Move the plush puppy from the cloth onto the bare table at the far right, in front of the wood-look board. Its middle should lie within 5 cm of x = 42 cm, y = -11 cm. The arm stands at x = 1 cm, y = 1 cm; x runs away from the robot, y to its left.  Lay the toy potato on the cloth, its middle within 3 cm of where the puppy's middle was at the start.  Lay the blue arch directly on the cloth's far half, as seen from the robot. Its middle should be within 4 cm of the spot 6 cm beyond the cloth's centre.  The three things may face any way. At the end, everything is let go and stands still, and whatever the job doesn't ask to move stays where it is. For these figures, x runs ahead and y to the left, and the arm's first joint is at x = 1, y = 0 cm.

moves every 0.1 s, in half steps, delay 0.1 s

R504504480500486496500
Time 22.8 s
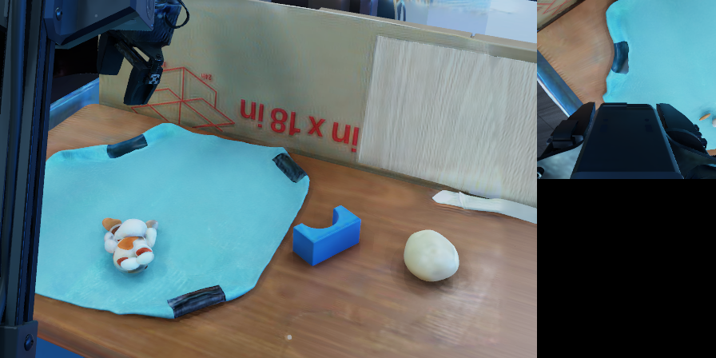C535 R459584413466594497442481579056

R504510458503470488500
R503510446503466486500
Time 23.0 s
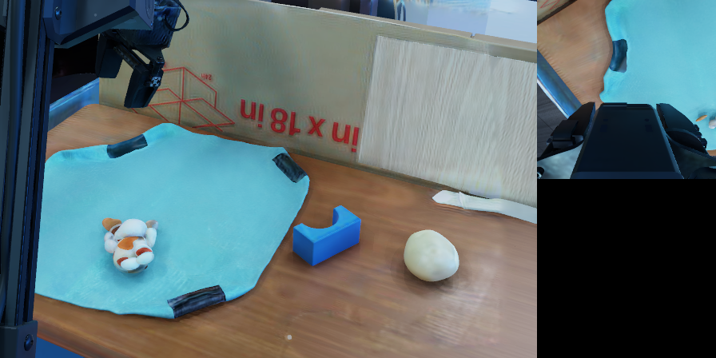C535 R459586410467594493435482574056

R503506448505466486500
R503506448505464486500
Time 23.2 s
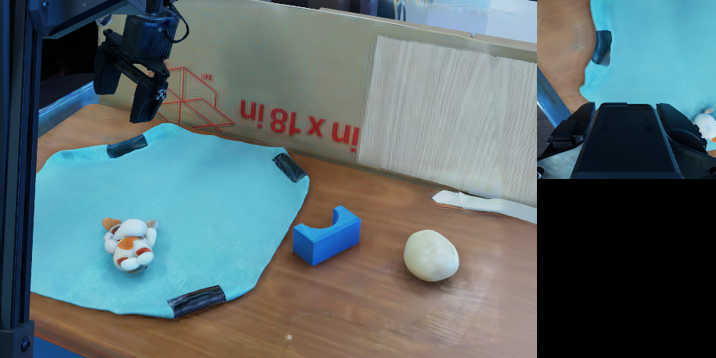C535 R461587405472596492427484566056

R503508448505462486500
R501506446505464486500
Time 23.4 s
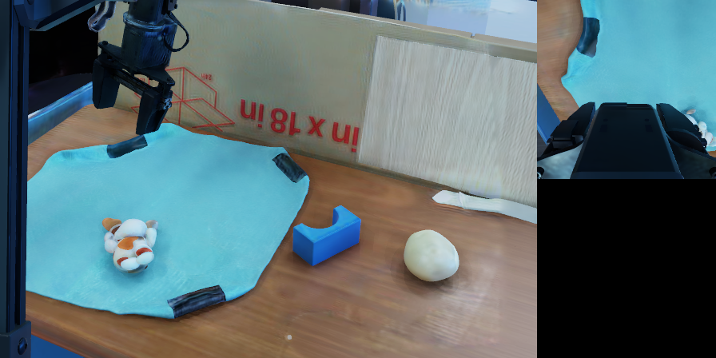C535 R462588399476597490419486556056

R499506446507462487500
R499506448509462487500
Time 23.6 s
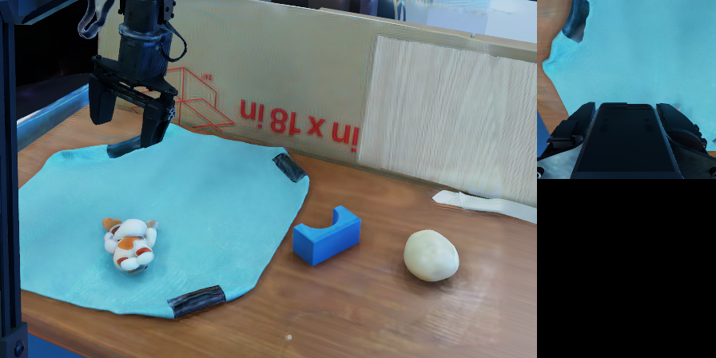C535 R463589394481598490412488546056

R499508448509462487500
R499508446509462487500
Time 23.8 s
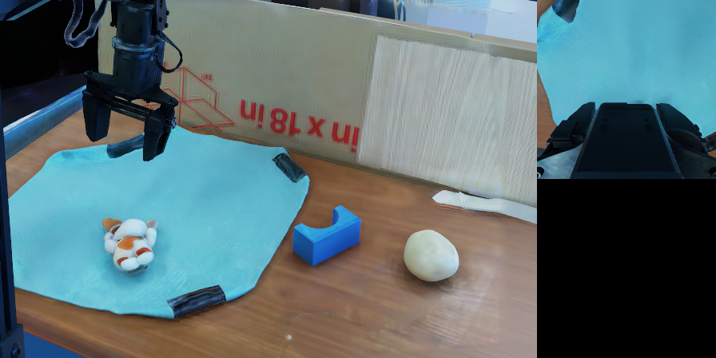C535 R464590389486599491407490535056

R499508448509462489500
R497504468505476492500
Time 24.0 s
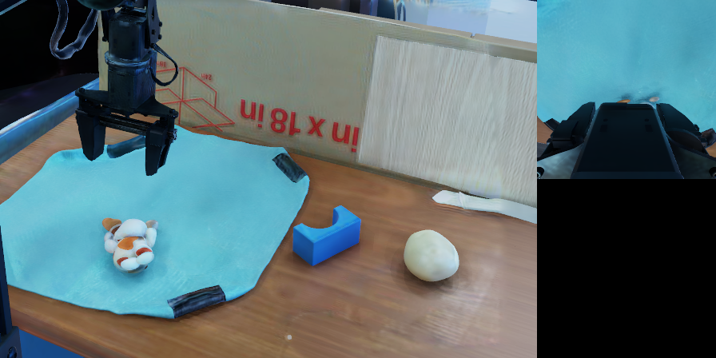C535 R464591384490599492403492523056

R497504472507478493500
R499508470509474493500
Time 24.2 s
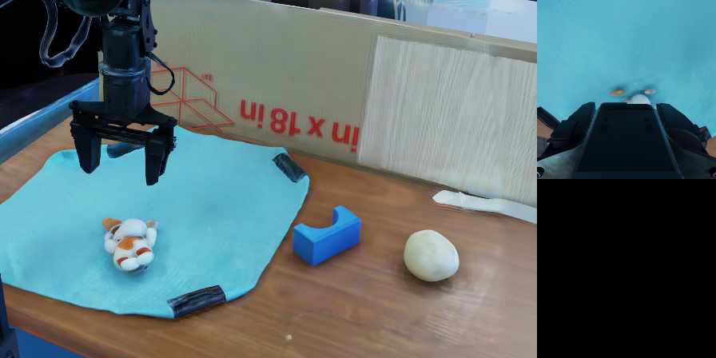C535 R465592382492599493402493518056

R499508468507474493500
R496504481505482494500
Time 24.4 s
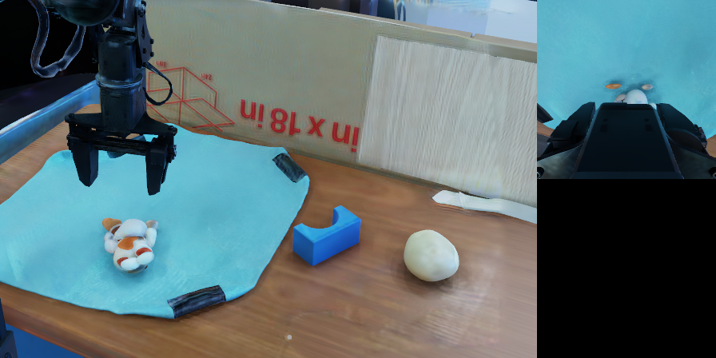C535 R465593379494600495401494511056

R495506485505484494500
R497510486505484494500
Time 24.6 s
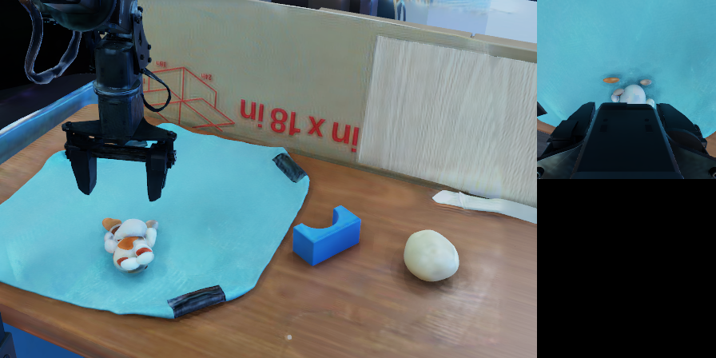C535 R465593378495600496400495508056

R497510486505484494500
R497508486505484494500
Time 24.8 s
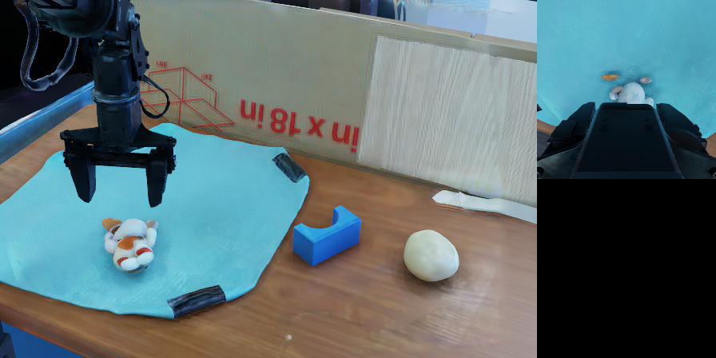C535 R465594376496600496400496504056

R497508488505484494500
R497508488504484496500
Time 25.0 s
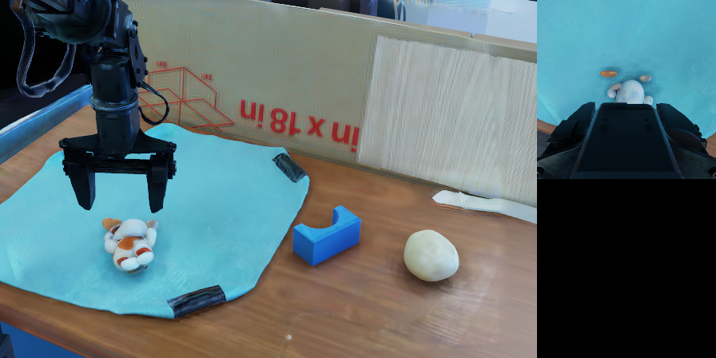C535 R466595375497600498400497501056

R497508490502486496500
R497502494502490496500
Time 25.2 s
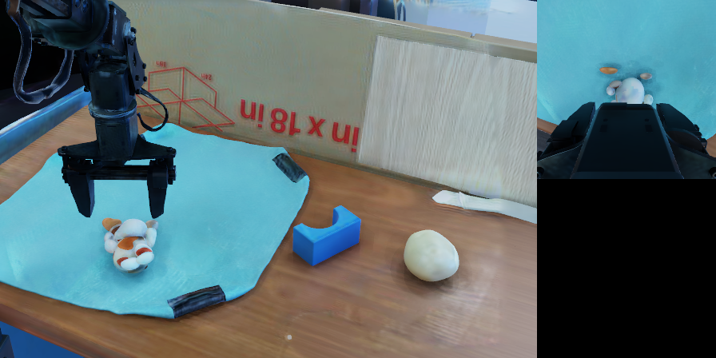C535 R466596374497600498400497497056

R496500498502492496500
R496500500502494496500
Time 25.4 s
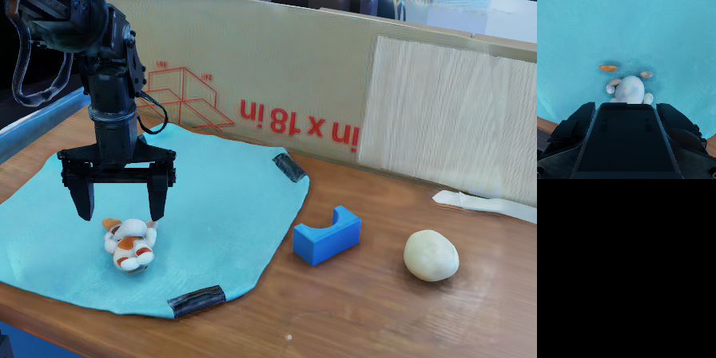C535 R466596374497600498400497497056

R496500500502494498500
R494500497500494498500
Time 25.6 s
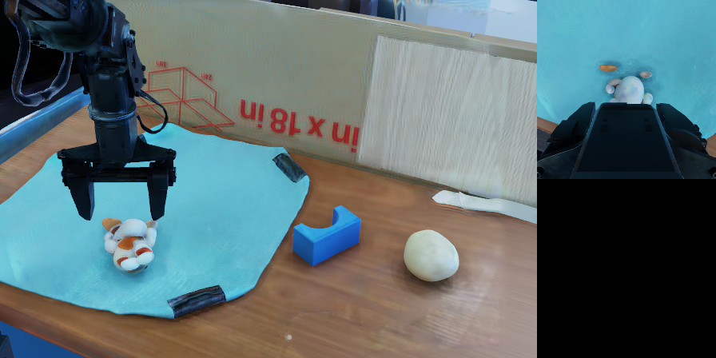C535 R466596374498600499400498496056

R496500500
hold
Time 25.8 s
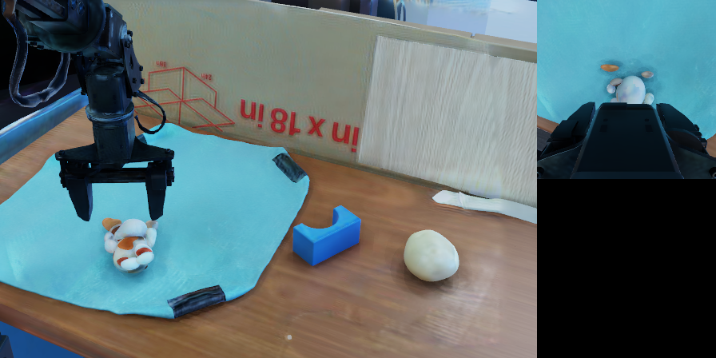C535 R465596374498600499400498495056

hold
hold
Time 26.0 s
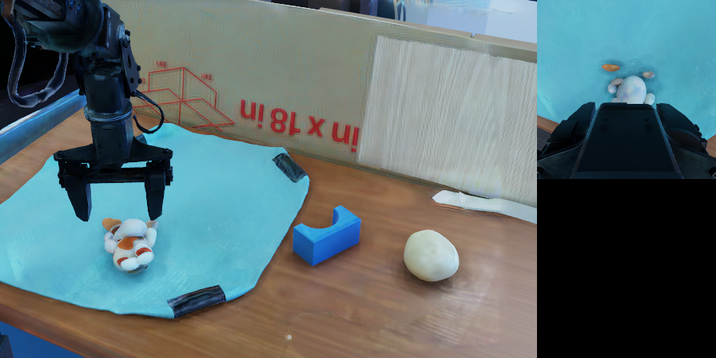C535 R465596374498600499400498494056

hold
R509518495
R517536492
R515546491
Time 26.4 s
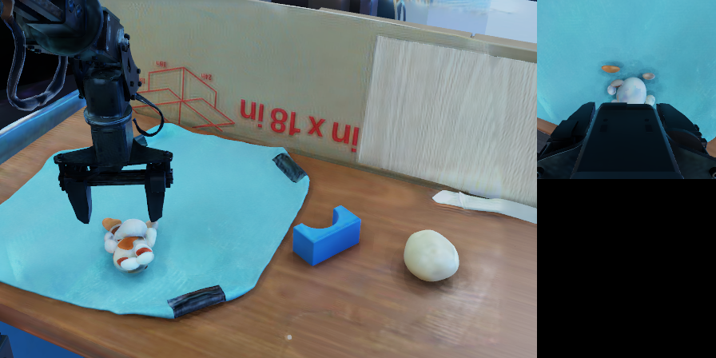C535 R465598374499600501400499492056

R509546495
R507540495
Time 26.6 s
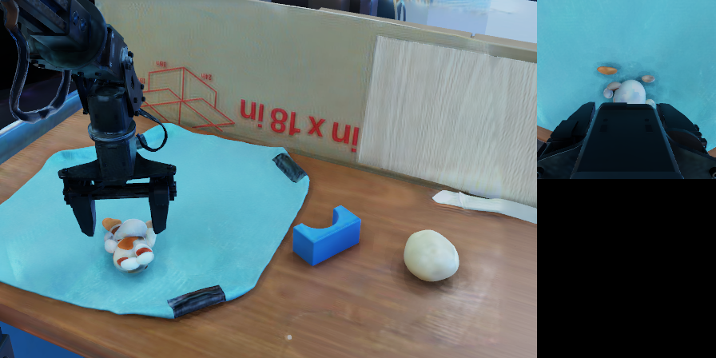C535 R466602374499600502400499493056

R507532495
R506516499498502500460
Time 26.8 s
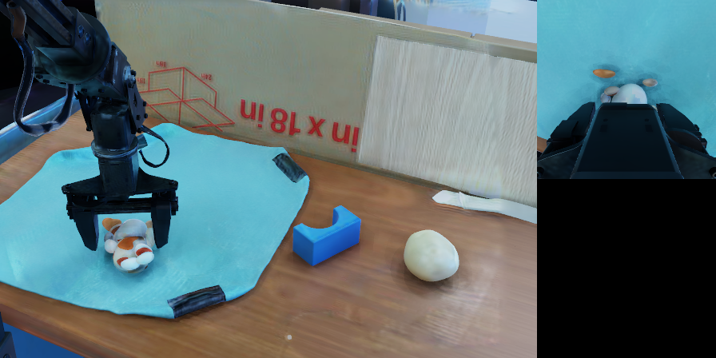C535 R466605373499600501400499493056

R506508499498502500460
R506504499500502500460
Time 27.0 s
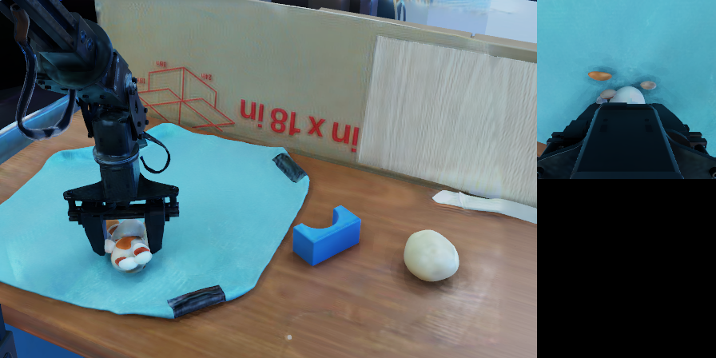C535 R466605373499600501400499493040

R504504496500502500460
R506504499498502500460
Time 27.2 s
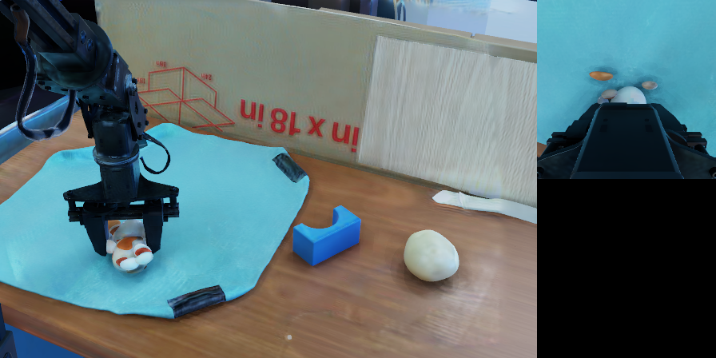C535 R466606373499600501400499493040

R506502499498502500460
R506478499
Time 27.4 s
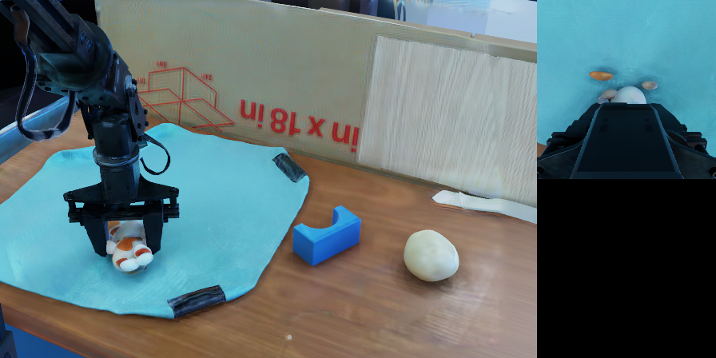C535 R466606373499600501400499493040

R506452501
R520438504
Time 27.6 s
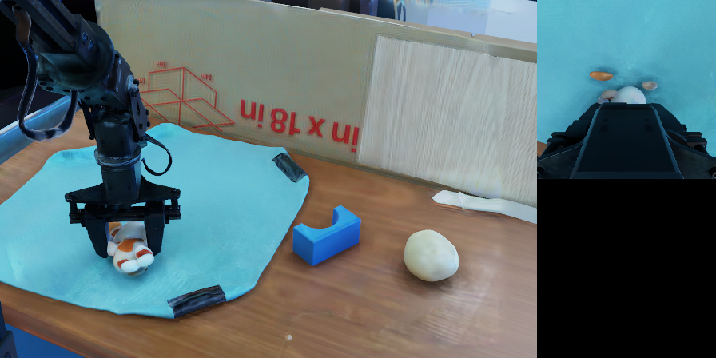C535 R467604371499600496400498494040

R531432513
R523456510
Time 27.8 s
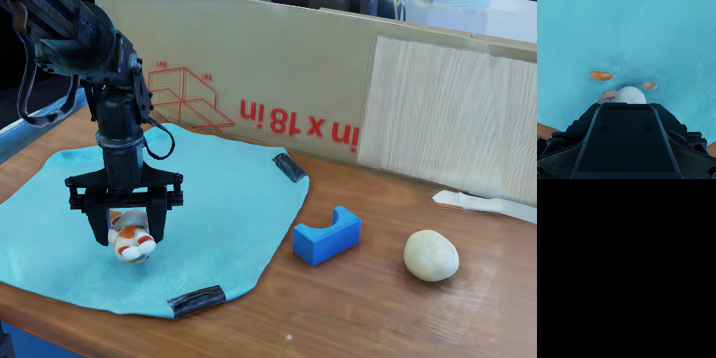C535 R469598372498600497400498493040

R511480507
R502494502
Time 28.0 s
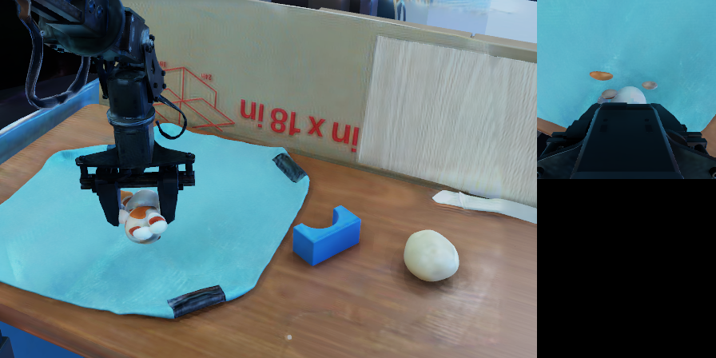C535 R470596373499600498400499494040

R502494502
R502494502
R502494502
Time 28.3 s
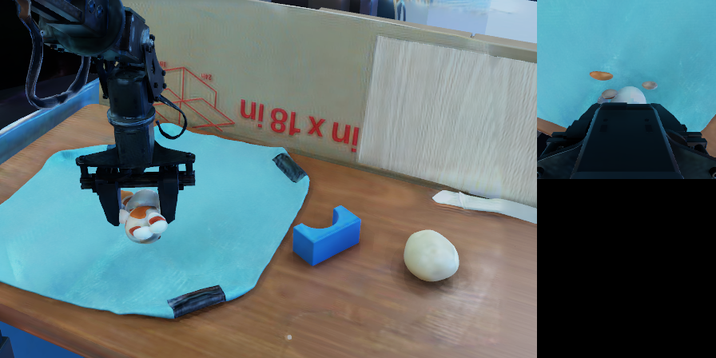C535 R470596372499600498400498493040

R502496504
R502496502
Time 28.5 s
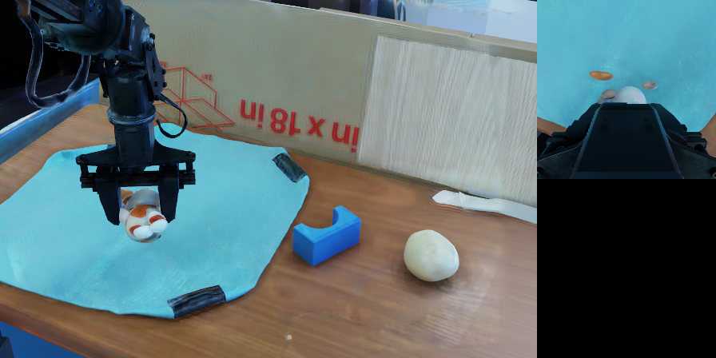C535 R470596373499600498400499493040

hold
hold
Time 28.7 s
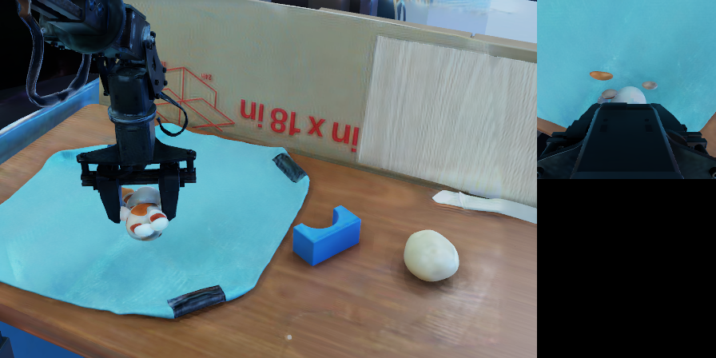C535 R470595373499600499400499493040

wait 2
R525490507
R553478513
R551480513
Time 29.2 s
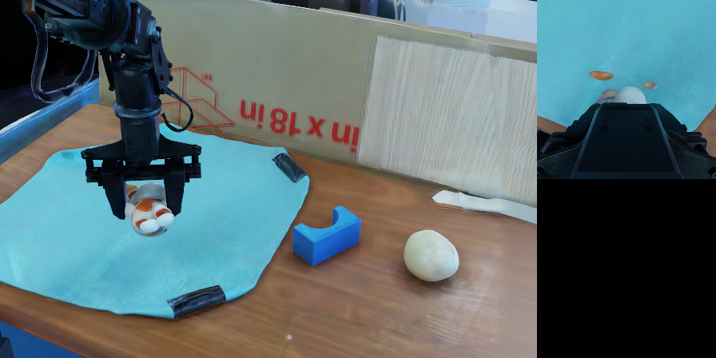C535 R475593374499600499400499491040

R557492512
R565500515
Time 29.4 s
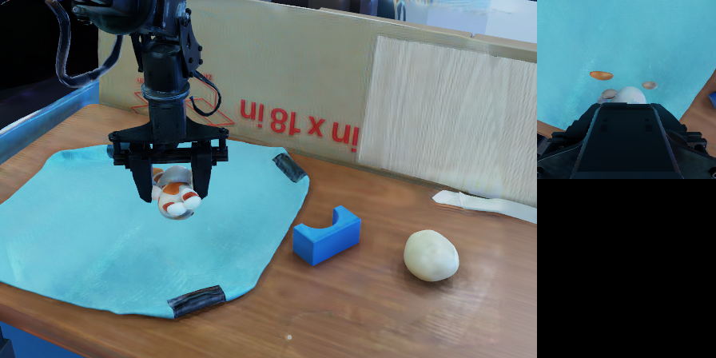C535 R480590376499600501400499491040

R577504516
R555506510
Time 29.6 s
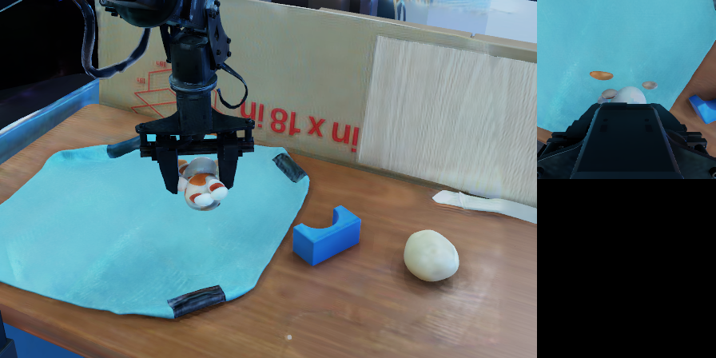C535 R487590378499600501400499491040

R555506510
R563506514
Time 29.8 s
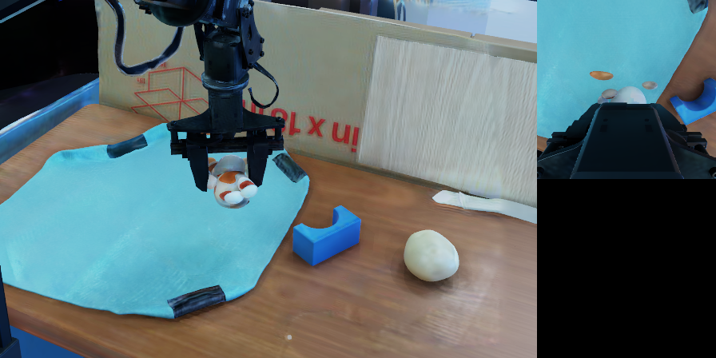C535 R492590379499600501400499492040

R575508516
R555508510
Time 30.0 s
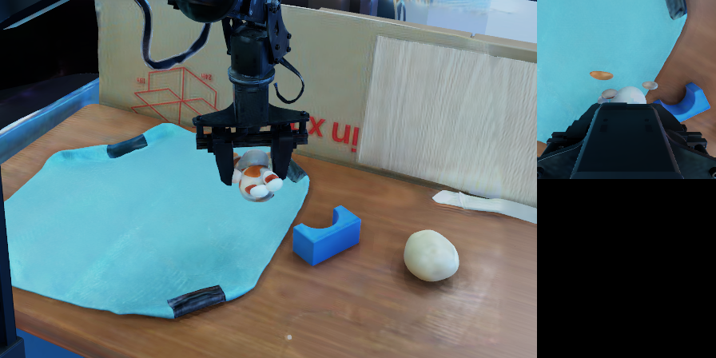C535 R499590380500600502400500492040

R553508509
R563506514
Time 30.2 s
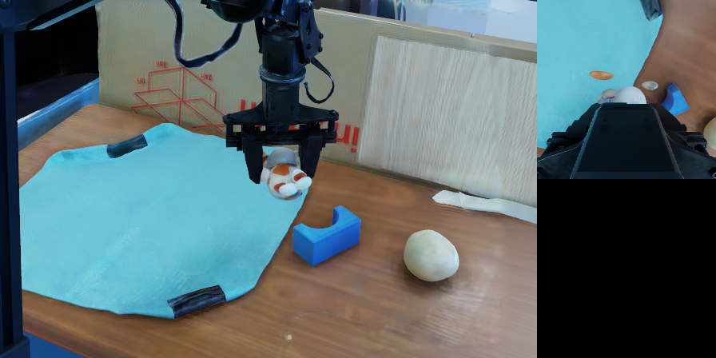C535 R503590382500600501400500492040

R575508516
R554510507
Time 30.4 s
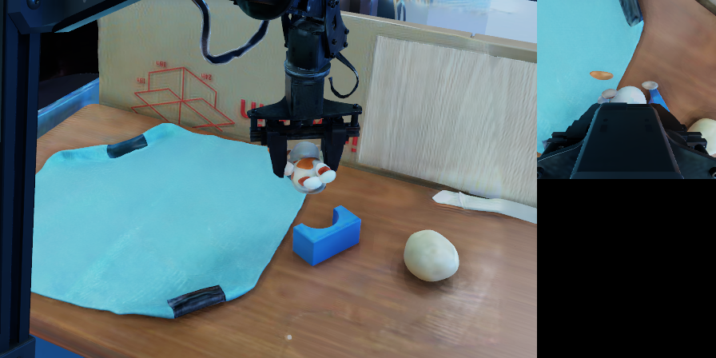C535 R511590383500600502400500492040

R554510507
R563508512
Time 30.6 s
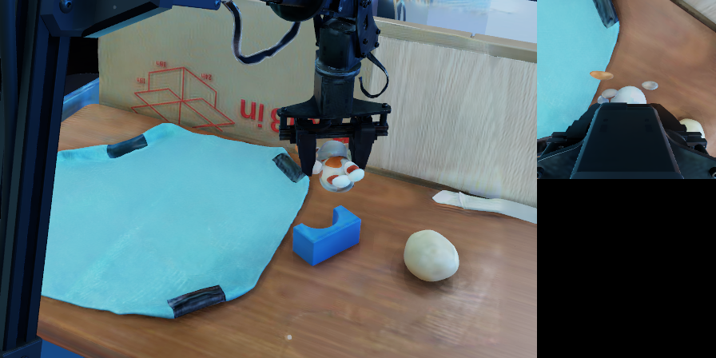C535 R515590384500600501400500492040

R575508518
R554510507
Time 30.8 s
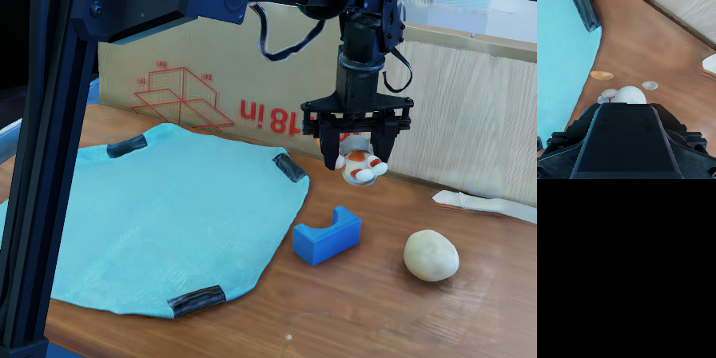C535 R523589386500600502400500492040

R549526509
R551536511
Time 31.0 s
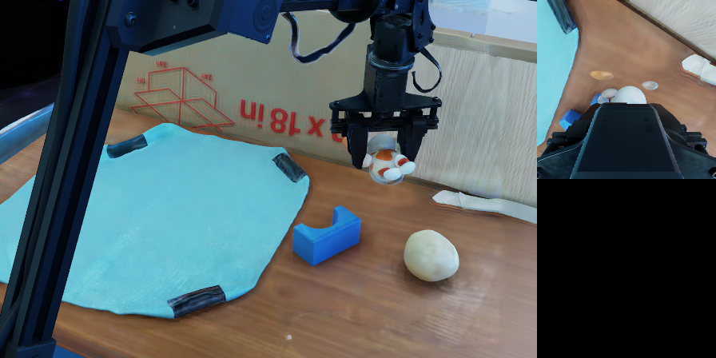C535 R527590387500600502400500492040

R543536508
R520544500
